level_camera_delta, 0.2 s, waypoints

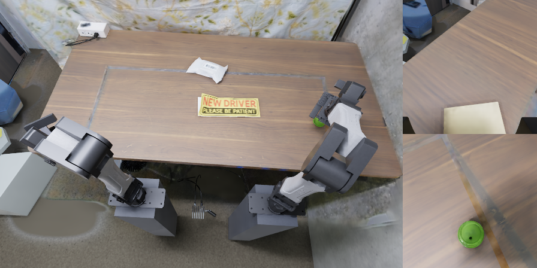R 481 769 463, 35 78 52, 83 0 -56, 66. L -520 831 396, -41 60 69, 85 -3 53, 36. Camera 850, 1 88 47, 100 -1 0

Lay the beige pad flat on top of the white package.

R500499501500499500502 L488502482499497499501
